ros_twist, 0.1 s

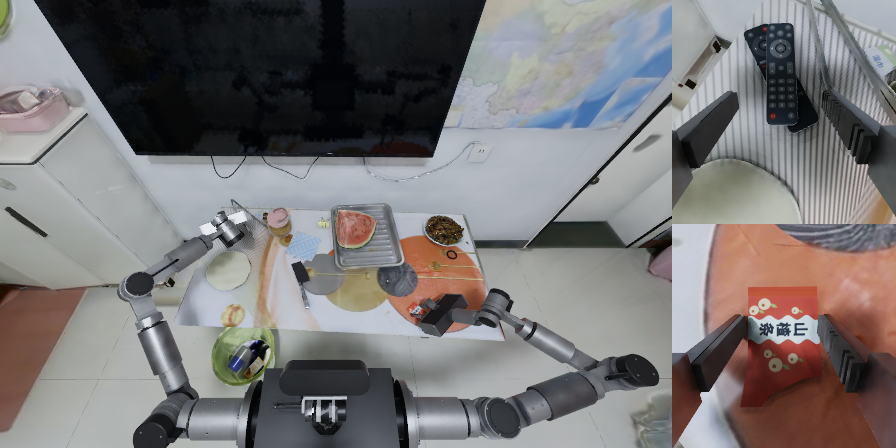R 345 -327 15, 41 36 -84, 66 -75 0, 47. L 675 438 116, 55 28 -79, 46 -89 0, 56. Camera -46 -18 1027, 63 0 -78, 0 -100 0

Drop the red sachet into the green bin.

right_twist: {linear: {x: -0.011, y: 0.018, z: 0.045}, angular: {x: 0.00, y: 0.03, z: -0.01}}
right_gripper: {position: 0.002}
left_twist: {linear: {x: 0.000, y: 0.000, z: 0.000}, angular: {x: 0.00, y: 0.00, z: 0.00}}
left_gripper: {position: 0.056}
